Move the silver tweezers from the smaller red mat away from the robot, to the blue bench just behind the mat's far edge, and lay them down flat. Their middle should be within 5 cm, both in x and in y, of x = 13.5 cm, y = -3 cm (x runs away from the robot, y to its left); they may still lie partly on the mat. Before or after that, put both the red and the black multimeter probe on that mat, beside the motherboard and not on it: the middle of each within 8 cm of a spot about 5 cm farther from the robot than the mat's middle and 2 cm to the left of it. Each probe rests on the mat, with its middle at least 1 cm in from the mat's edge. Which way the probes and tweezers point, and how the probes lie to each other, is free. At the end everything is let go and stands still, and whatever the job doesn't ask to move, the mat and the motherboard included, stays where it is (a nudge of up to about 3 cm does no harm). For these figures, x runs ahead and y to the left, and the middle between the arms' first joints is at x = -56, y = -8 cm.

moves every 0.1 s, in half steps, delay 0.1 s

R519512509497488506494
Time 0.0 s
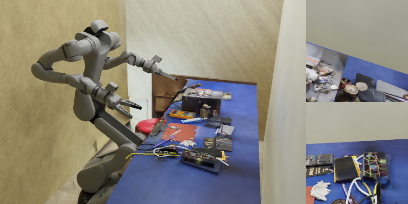C520 R479659633587537468465503407119e335615707 L542644749588537471481470406119e408625835

R536522518496474512494
R551522524496466514489
R557522525494464515493
R559522524492464515489
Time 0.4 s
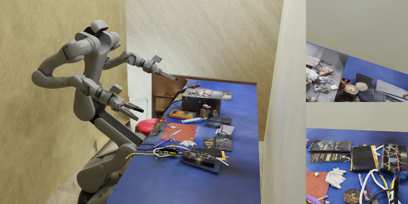C520 R486664637588545483482499402107e339628695 L542644749588537471481470406119e408625835

R559524524492464515492
R557524523494464515488
R556522519492464515492
R556522515492464515489
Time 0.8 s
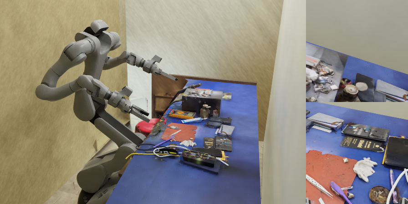C520 R496671643584555504508494401089e352643669 L542644749588537471481470406119e408625835

R556524517492464515493
R556524517492464515489
R554524515492466515493
R555522511490466515489
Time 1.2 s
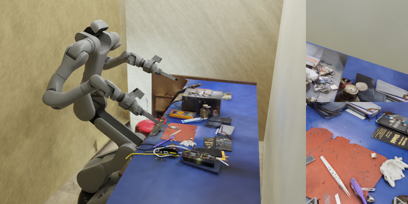C520 R506677649573564522535493406073e370646643 L542644749588537471481470406119e408625835

R557522511490466515493e601456384
R560518507490466515489e608448396
R561512496488466512492
R561504498490468511488
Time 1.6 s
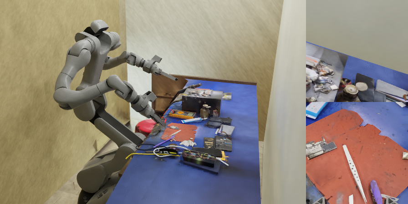C520 R515686655556575536559496419057e389639624 L542644749588537471481470406119e408625835

R560498493493476507492
R554492492493482503500
R535488493496490499500
R529490496498490500493
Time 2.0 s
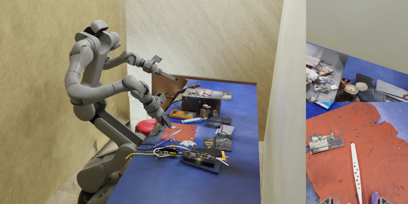C520 R523689656544580542572497430046e406633616 L542644749588537471481470406119e408625835

R521504505497488504493
R526498504497490504500
R524494504498492502500
R520494503498492500500
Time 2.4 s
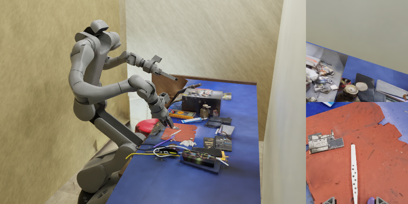C520 R526690657538582543576499435039e413631616 L542644749588537471481470406119e408625835

R515498504500492500500
R514500504500494502500
R514500504498494502500
R514498504498494500500e520482491
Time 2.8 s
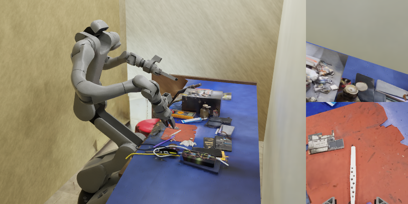C520 R528691658534583544579500439039e417630616 L542644749588537471481470406119e408625835

R510496502e512484490
R509492491
R505496497
hold
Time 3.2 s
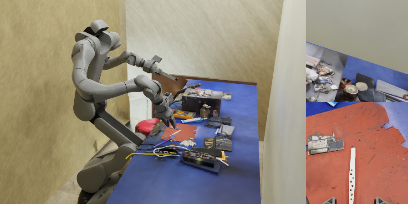C520 R529691658533583545581500441039e419628615 L542644749588537471481470406119e408625835

hold
hold
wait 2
R509518520500502500494
R518534539500502500494
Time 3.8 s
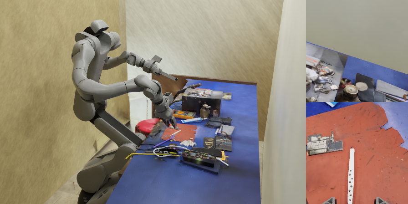C520 R530691658534583545581499441037e420629615 L542644749588537471481470406119e408625835

R520544550502502502492
R523544548502504502495
R520546538
R516550529
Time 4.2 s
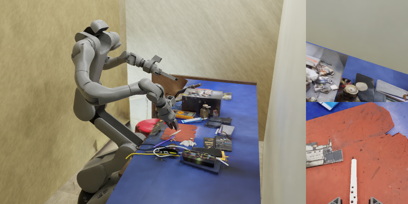C520 R534699667534583544579500439027e424633621 L542644749588537471481470406119e408625835

R509540518
R502526512
R499514506500498500474
R497508504500498500474
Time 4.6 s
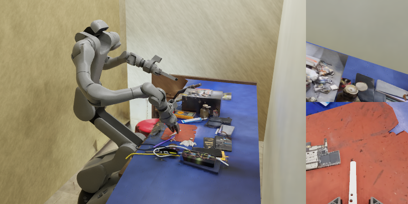C520 R536705669535583544579500439017e425635624 L542644749588537471481470406119e408625835

R498504502500500500494
R496504501
R495504503
R496504501
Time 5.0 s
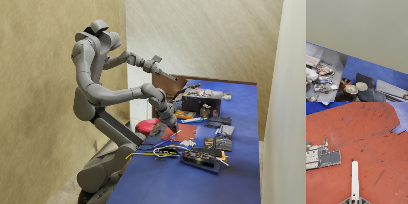C520 R536706670535583545580500439004e425635624 L542644749588537471481470406119e408625835

R498482500
R498460500
R516446501
R534444503
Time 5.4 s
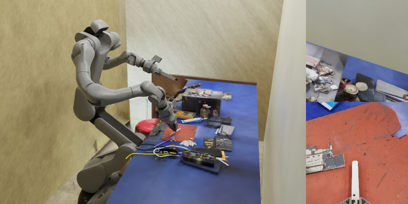C520 R536702670534583544579500439004e426635623 L542644749588537471481470406119e408625835

R528464504
R512486502
hold
hold
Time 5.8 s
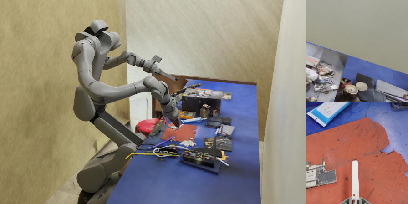C520 R540696671535583545579500439004e431632624 L542644749588537471481470406119e408625835

hold
R530498505500510502497
R559498509500520502497
R569496515500520498497
R568494517500520498497
R573494514500524500497
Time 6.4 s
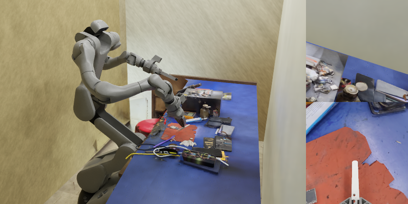C520 R550696672539583540571500430004e438633630 L542644749588537471481470406119e408625835

R576492516500524498497
R576492518500524498497
R574494518502524500497
R574494520502522500497
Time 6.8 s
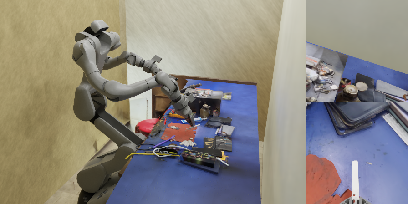C520 R565696674545583532558500418004e447633642 L542644749588537471481470406119e408625835

R570510519500516498497
R566524519500512498497
R562528516502510498497
R543526513
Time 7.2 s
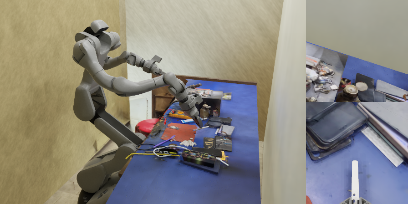C520 R578701676548583526548500412004e456629654 L542644749588537471481470406119e408625835

R525528510
R512522502
R506514501
R504506501498500498521
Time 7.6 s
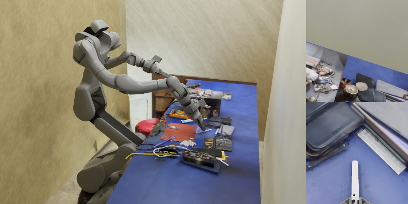C520 R582706678549583526546501411004e459627659 L542644749588537471481470406119e408625835

R504502501498500500521
R502502502500500500516
hold
hold
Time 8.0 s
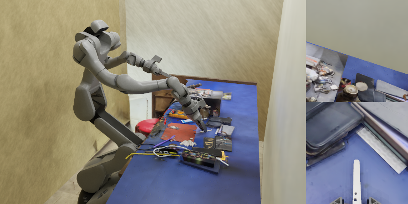C520 R582707678549583526546500411024e459627660 L542644749588537471481470406119e408625835

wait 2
R502480498
R500460498
R477444492
R457432489
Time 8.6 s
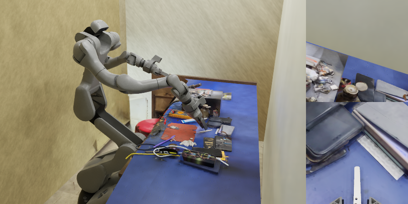C520 R582701678550583526547499412024e459627658 L542644749588537471481470406119e408625835

R463466492
R483498495
R492508499
R494504499
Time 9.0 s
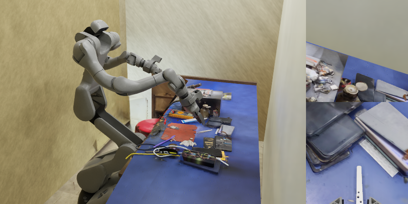C520 R578694677550583526547499412024e456629654 L542644749588537471481470406119e408625835

R494504499
R494504501
R496504501
hold
hold
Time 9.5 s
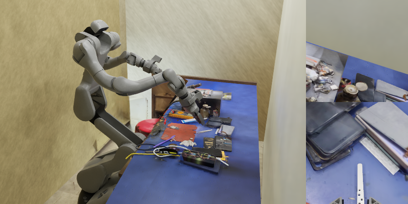C520 R577694677550583526546500411024e456630653 L542644749588537471481470406119e408625835

hold
R470500495498492502500
R441498491495484503500
R432502483493484505500
R432504479493484505500
R428502482493482505500
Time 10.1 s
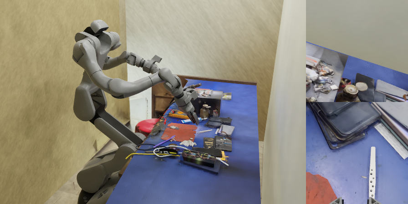C520 R566694676545585529555499417024e451631645 L542644749588537471481470406119e408625835

R426502480493482505500
R450502484495488503500
R450504484495488503500
R433502487495484505500
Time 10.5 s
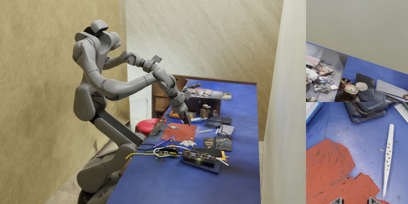C520 R554693673539587530564498423024e445631635 L542644749588537471481470406119e408625835

R428502484493482505500
R452502486493486503500
R451500488495486503505
R441494489495482503505
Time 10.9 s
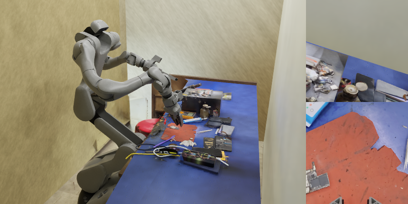C520 R541694671532589531572498431025e438630627 L542644749588537471481470406119e408625835

R432496483493480503500
R454496487496488501500
R453496489496488501500
R439498490495482503500e468472458
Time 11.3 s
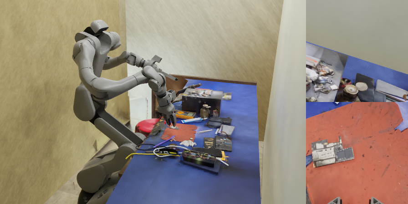C520 R529693669527591532579498439028e432627619 L542644749588537471481470406119e408625835

R431502487493480505500e464468456
R460492482494488501500
R465494488496490499500
R463498492496488501500
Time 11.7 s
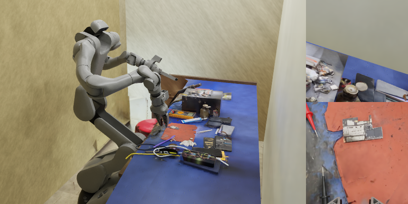C520 R517693667521593532585499447028e427622613 L542644749588537471481470406119e408625835

R462502494498488502500
R475496492498492500500
R479498493498494500500e489478482
R482500497498494502500e494478485
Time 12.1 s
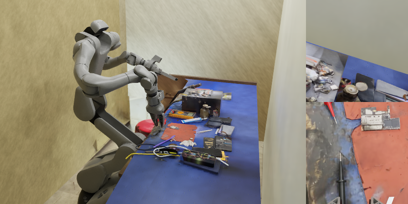C520 R510694666517593532588500453028e423620610 L542644749588537471481470406119e408625835

R495494493496494499500
R496494497
R494496497
R492498497500496498500
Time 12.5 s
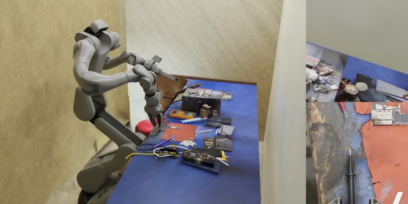C520 R507693666515594531589500455028e422617608 L542644749588537471481470406119e408625835

R492498499
R492500501500496500500
R496500501e503486494
Re503488494
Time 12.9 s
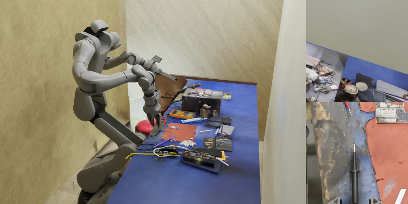C520 R505694665514594531590501457028e420616607 L542644749588537471481470406119e408625835

R509494495
R506496499
R506498501
R504498501
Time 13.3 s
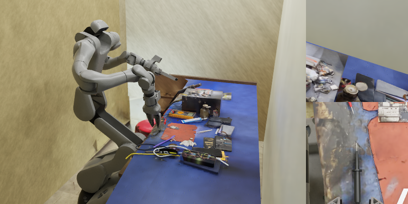C520 R505693665514594531590500457028e420615606 L542644749588537471481470406119e408625835

hold
hold
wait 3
R507524517
R515548533
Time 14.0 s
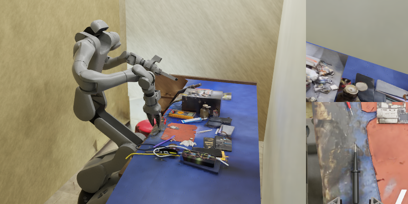C520 R506694666515594531590499457028e421616607 L542644749588537471481470406119e408625835

R509546532
R502544523
R502550514
R498540512
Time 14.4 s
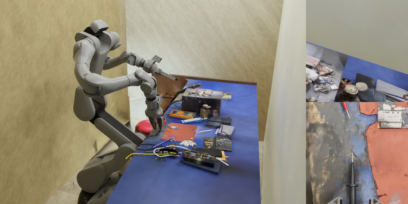C520 R509702670516594531591499457028e423620610 L542644749588537471481470406119e408625835

R497526508
R497514504500500502473
R497508504500500502473
R498504502500502500489
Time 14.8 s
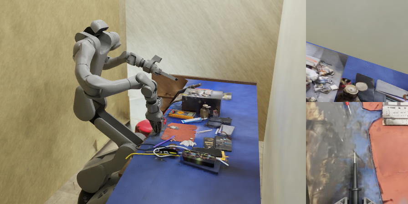C520 R509707672515594531591499458013e423622612 L542644749588537471481470406119e408625835

R496504499500502500489
R494504497500502502489
R494482497
R496460497
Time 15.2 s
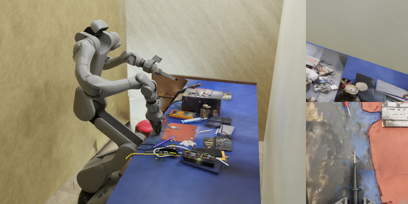C520 R508707672515594531590499457013e424622612 L542644749588537471481470406119e408625835

R520446499
R537444498
R528464500
R512486500
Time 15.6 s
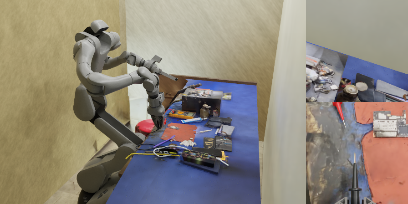C520 R512698672515594531590500457013e428619611 L542644749588537471481470406119e408625835

hold
hold
hold
R530498503
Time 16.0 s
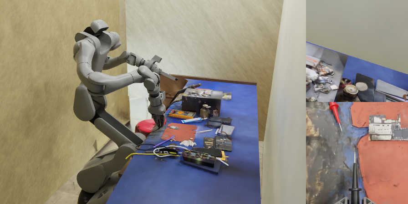C520 R513697672515594531590499457013e429619612 L542644749588537471481470406119e408625835

R558496503500504500490
R574492506500506498490
R574492508500506498490
R576492506500504498490
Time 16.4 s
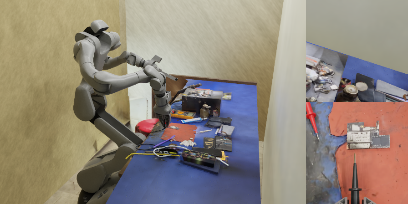C520 R523697672515594530588501453013e437619616 L542644749588537471481470406119e408625835

R578492506500504498490
R550492506
R549492508500502498490
R564496504500504498490
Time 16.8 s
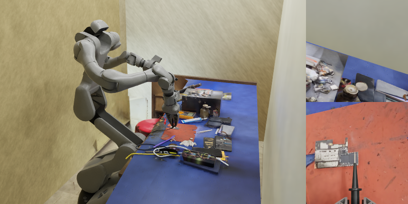C520 R536696672516594530587501450013e447617622 L542644749588537471481470406119e408625835

R578494506500506498490
R547494508e535482522
R543510509e528486525
R561524502
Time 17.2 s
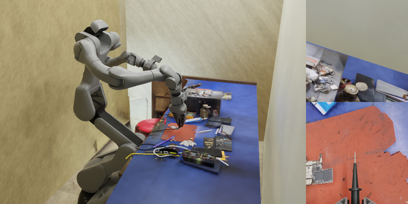C520 R545697673517594529585501447013e453615628 L542644749588537471481470406119e408625835

R564530506500502498490
R541532509
R521534507
R510528504
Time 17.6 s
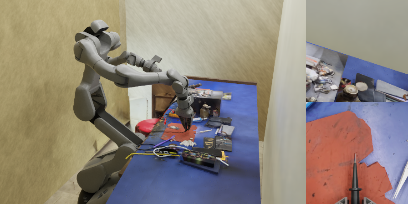C520 R555702673518594529584500446013e459615636 L542644749588537471481470406119e408625835

R501524504
R500514502498498498517
R500508502498498498517
R500504500500500500514
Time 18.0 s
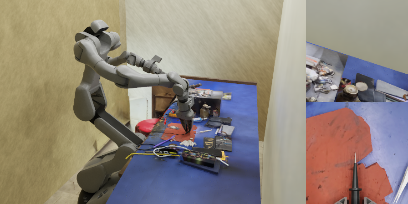C520 R556706674519594529585500447020e459617638 L542644749588537471481470406119e408625835

R500504498
hold
hold
hold
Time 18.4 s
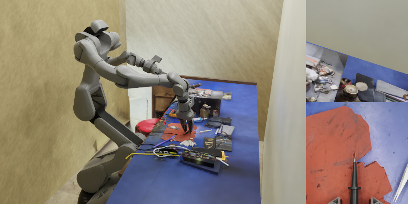C520 R556706673519594529584500446027e459616637 L542644749588537471481470406119e408625835

R500480502
R500460500
R485442508
R470430522
R479454515
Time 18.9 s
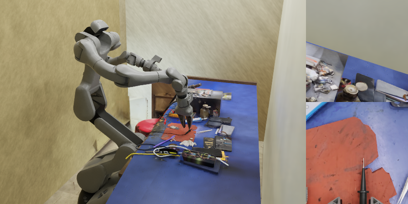C520 R553698676518594529585500447027e459615635 L542644749588537471481470406119e408625835

R496482499
R501496494
R503496494
R503496496
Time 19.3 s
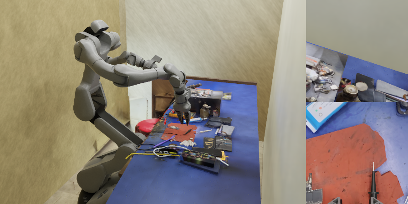C520 R551695677518594529585500447027e458614632 L542644749588537471481470406119e408625835

R503496496
R503496496
hold
hold
hold
